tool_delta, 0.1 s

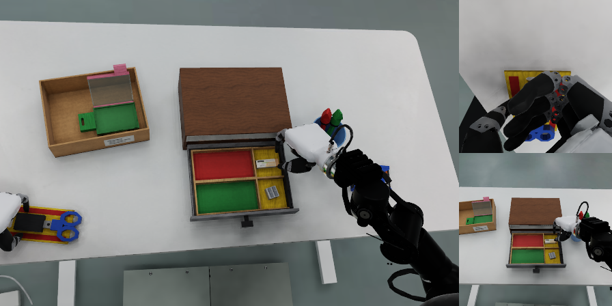R 246 820 305, -60 80 -7, -14 -2 99, 27, tips -45 123 184, -47 171 203, -49 123 148, -68 130 138, -87 137 128. L -278 896 162, 37 93 -2, 6 0 100, 44, tips 36 105 189, 38 184 200, 43 125 148, 65 130 140, 85 134 133. Camera 911, 15 92 35, 99 -17 0

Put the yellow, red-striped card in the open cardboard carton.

R500500500500500500505t500500500i500499500l500500500 L501500502500500499488t500503500i501495500
